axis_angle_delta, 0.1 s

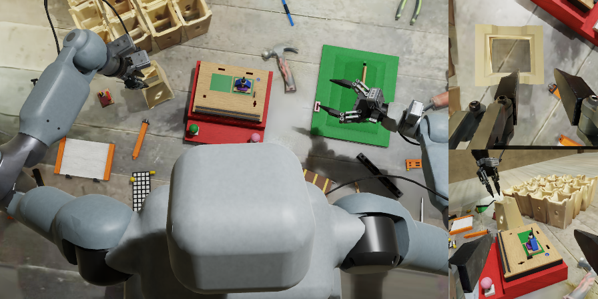R 369 -270 296, 43 88 -19, 89 -45 -9, 80. L 454 237 192, 4 -32 -95, -92 -37 8, 34. Camera 13 18 1544, 17 -1 -99, -3 -100 0

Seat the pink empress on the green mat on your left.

right position: 0.0 0.0 0.0; gripper: 8.0
left position: 0.6 3.6 0.2; rotation: -0.75 -0.45 -0.48 6.1; gripper: 3.5
